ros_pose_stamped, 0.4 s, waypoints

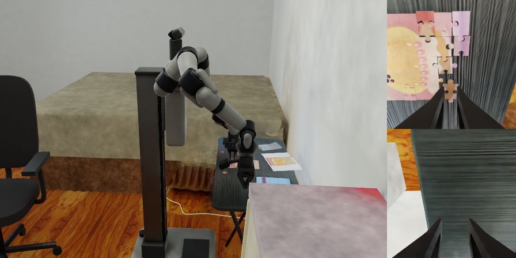R 346 -364 81, 1 0 -100, 5 100 0, 28. L 311 30 28, -2 0 -100, -100 6 2, 13. Base. Camera 208 -1732 822, -5 94 -34, 100 6 0
right_pose: {position: {x: 0.3455, y: -0.3643, z: 0.0812}, orientation: {x: 0.025, y: 1.000, z: 0.002, w: 0.006}}
right_gripper: {position: 0.0280}
left_pose: {position: {x: 0.3114, y: 0.0298, z: 0.0280}, orientation: {x: 0.684, y: -0.729, z: -0.006, w: 0.005}}
left_gripper: {position: 0.0131}
base: {forward: 0.0000, left: 0.0000, turn_left: 0.000}

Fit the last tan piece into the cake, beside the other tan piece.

right_pose: {position: {x: 0.3456, y: -0.3642, z: 0.0812}, orientation: {x: 0.025, y: 1.000, z: 0.002, w: 0.006}}
right_gripper: {position: 0.0271}
left_pose: {position: {x: 0.3119, y: 0.0286, z: 0.0234}, orientation: {x: 0.684, y: -0.729, z: -0.005, w: 0.005}}
left_gripper: {position: 0.0000}
